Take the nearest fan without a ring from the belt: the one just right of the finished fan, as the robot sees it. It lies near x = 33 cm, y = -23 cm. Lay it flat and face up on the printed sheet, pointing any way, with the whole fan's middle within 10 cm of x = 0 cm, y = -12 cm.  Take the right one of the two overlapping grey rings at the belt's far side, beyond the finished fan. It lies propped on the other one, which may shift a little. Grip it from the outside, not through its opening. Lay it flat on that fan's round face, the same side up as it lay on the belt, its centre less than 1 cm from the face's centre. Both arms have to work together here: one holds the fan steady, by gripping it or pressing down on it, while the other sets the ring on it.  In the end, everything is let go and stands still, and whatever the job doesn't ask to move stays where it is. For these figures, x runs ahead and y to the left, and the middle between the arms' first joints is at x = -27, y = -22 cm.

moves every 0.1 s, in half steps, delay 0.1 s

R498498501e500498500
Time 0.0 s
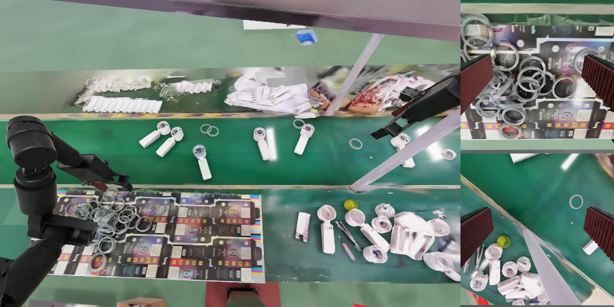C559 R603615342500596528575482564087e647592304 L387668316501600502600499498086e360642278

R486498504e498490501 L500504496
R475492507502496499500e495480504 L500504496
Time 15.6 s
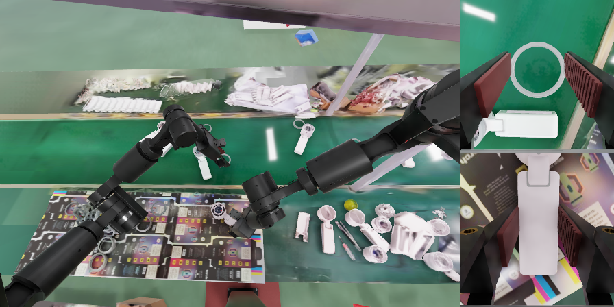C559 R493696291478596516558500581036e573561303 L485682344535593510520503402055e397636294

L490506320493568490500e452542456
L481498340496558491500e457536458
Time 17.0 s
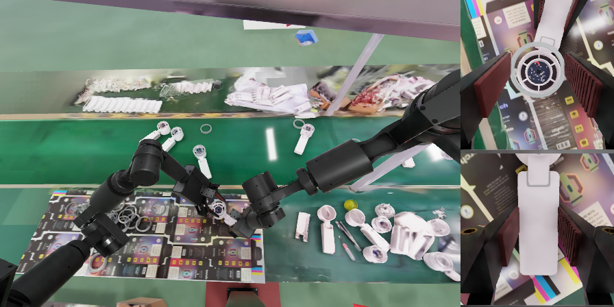C559 R493696291478596516558500581036e573561303 L479683301541590485465500406055e386646282

L497508497
L497506497500500500490
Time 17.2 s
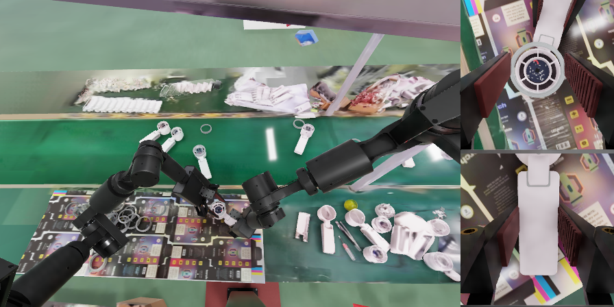C559 R493696291478596516558500581036e573561303 L479684301541590485465500406055e385647282

L499506498
L500506500500500500504
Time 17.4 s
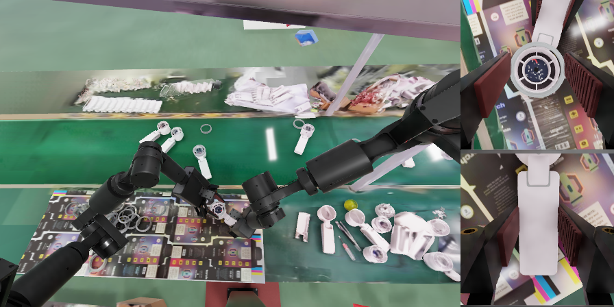C559 R493696291478596516558500581036e573561303 L479684301541590485465500406055e385647281

L500506500
L500506500500500500490
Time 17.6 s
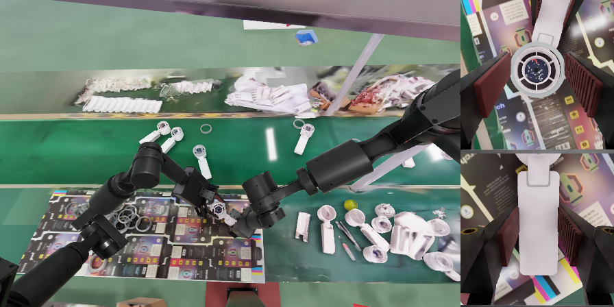C559 R493696291478596516558500581036e573561303 L479685301542590485465501406055e385647281

L500504500
L500504500500500500504
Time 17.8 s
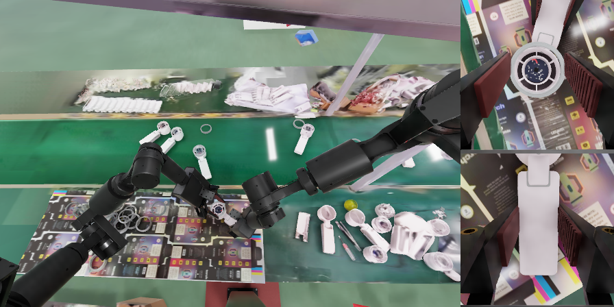C559 R493696291478596516558500581036e573561303 L479685301542590485465501406055e385647281

L500506500
L500504500500500500490
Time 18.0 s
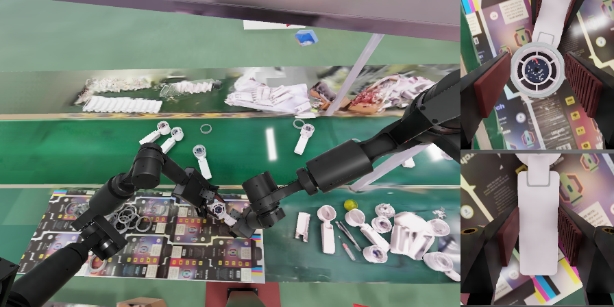C559 R493696291478596516558500581036e573561303 L479686301542590485465501406055e385647281

L500504500
L500504500500500500504
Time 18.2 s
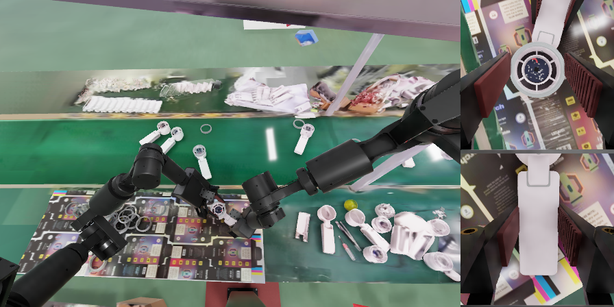C559 R493696291478596516558500581036e573561303 L479686301542590485465501406055e384648280

L500504500
L500504500
